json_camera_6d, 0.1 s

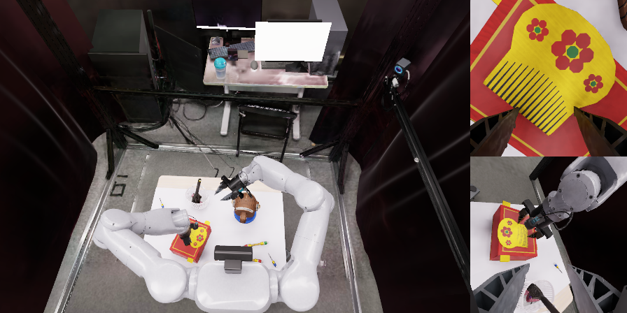R -76 189 1230, -76 55 34, -64 -68 -34, 39. L -257 426 1378, 1 54 84, 33 79 -51, 58. Camera 1518, -1 -54 -84
{"right": {"position": [-0.076, 0.189, 1.230], "rotation": [-0.045, 0.477, -0.878, -0.645, -0.685, -0.340], "gripper": 0.039}, "left": {"position": [-0.257, 0.426, 1.378], "rotation": [0.944, -0.282, 0.172, 0.330, 0.793, -0.513], "gripper": 0.058}}

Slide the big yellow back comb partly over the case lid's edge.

{"right": {"position": [-0.076, 0.189, 1.230], "rotation": [-0.045, 0.478, -0.877, -0.645, -0.685, -0.340], "gripper": 0.040}, "left": {"position": [-0.251, 0.425, 1.379], "rotation": [0.945, -0.281, 0.171, 0.328, 0.792, -0.514], "gripper": 0.058}}
